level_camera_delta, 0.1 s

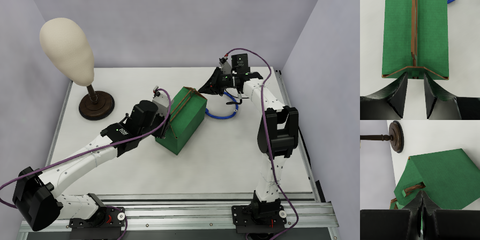R 96 773 634, -76 53 38, 58 82 1, 0. L -54 751 448, 47 56 69, 83 -2 -55, 25. Camera 952, 1 85 53, 100 -1 0

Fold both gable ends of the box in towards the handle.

R493492485499498501500 L505493511501500498501
